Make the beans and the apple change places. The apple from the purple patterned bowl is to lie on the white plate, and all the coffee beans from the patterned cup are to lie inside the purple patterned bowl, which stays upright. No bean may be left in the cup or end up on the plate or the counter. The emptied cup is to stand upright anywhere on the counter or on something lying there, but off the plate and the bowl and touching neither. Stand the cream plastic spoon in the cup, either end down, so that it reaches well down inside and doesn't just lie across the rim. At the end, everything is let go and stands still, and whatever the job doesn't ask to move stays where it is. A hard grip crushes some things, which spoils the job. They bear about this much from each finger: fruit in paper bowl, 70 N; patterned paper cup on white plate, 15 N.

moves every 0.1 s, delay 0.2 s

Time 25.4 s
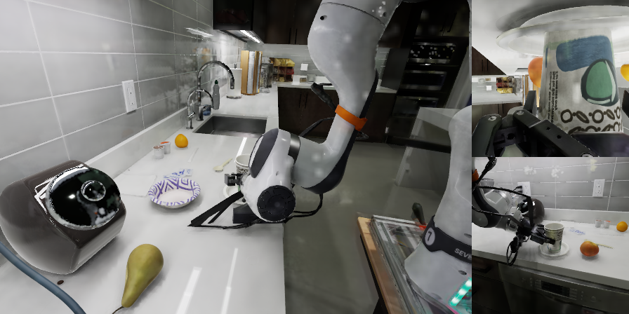C523 R508589419491535593400499491089e571461356

hold
hold
hold
hold
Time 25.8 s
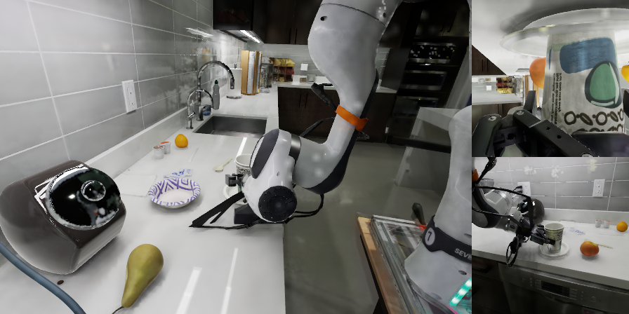C523 R509589419491535593400499491089e571461356

hold
hold
hold
hold
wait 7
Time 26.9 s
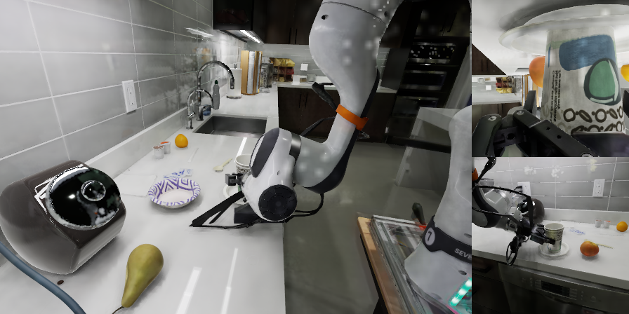C523 R509589419491535593400499491089e572461356

hold
hold
R500500500500501500488
R500500500500501500488
R500500500500501500491
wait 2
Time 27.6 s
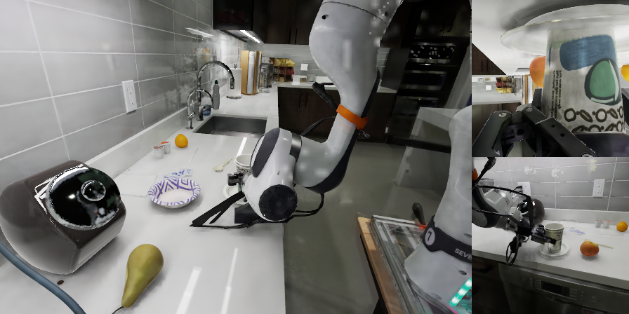C523 R509589419491535593400499491077e572461356

hold
hold
hold
hold
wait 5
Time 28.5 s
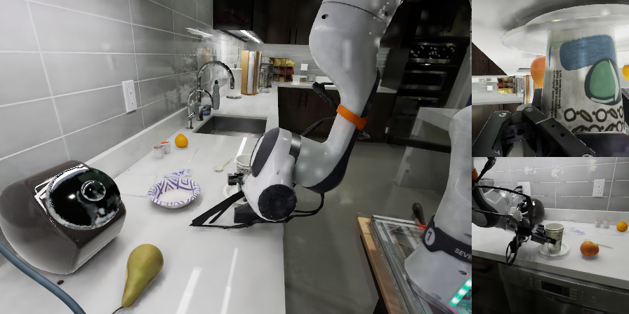C523 R509589419492535593400499492077e572461356

R498488500501498496500
R498476500501497493500
R491468498501495487500
R484464497502493483500
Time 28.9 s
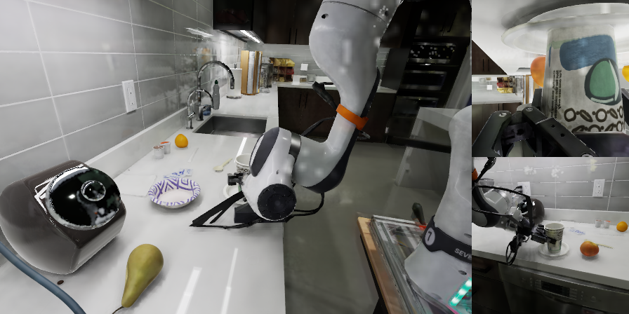C523 R509587419492535593400503491077e573460355

R476472494501491480500
R470483492501491478500
R467492491501491477500
R465498491502491477500
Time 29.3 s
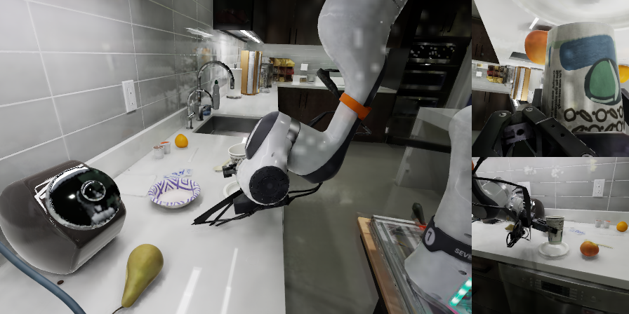C523 R503578419492535593404522484077e576458354

R463502491502490476500
R462505492502491476500
R462506492503491476500
R463505493503492478500
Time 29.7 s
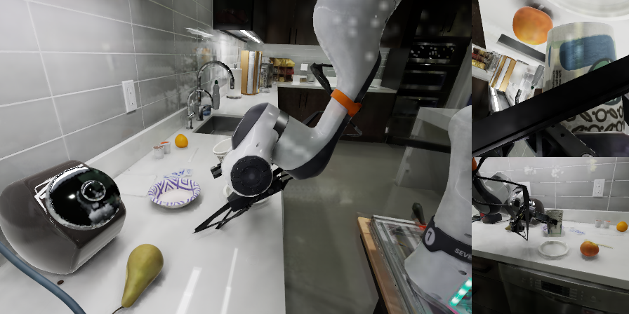C523 R494575417492536593414544475077e575459354

R471505495503494483500
R476505495503495485500
R480504496503496487500
R482503496503497488500
